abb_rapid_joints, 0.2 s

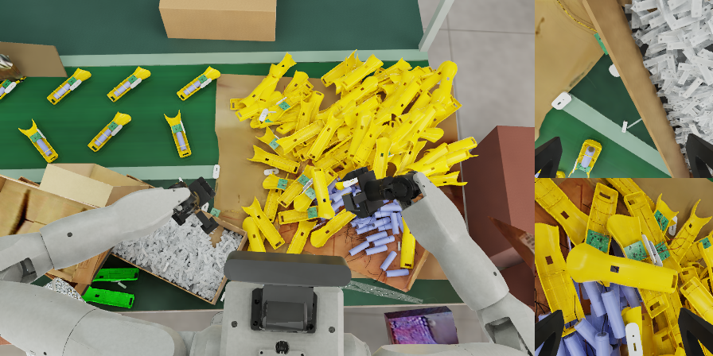R joints -11 -55 24 117 9 -3 69, 467 -178 177, 12 59 -80, 85 36 39, 83. L joints 61 70 -91 -124 -34 15 64, 440 259 116, 28 2 -96, -67 72 -18, 89. Camera 30 24 1391, 36 2 -93, 6 -100 0
T_ROB_R: MoveAbsJ [-11.1,-55.0,24.3,116.5,8.9,-3.2,69.3], vmax, fine, tool0;
T_ROB_R: g_MoveTo 83.0;
T_ROB_L: MoveAbsJ [60.7,70.4,-91.2,-123.5,-33.8,15.2,64.0], vmax, fine, tool0;
T_ROB_L: g_MoveTo 89.2;

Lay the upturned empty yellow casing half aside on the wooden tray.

T_ROB_R: MoveAbsJ [-17.1,-53.6,28.5,115.1,12.2,3.7,74.4], vmax, fine, tool0;
T_ROB_R: g_MoveTo 72.9;
T_ROB_L: g_MoveTo 88.9;
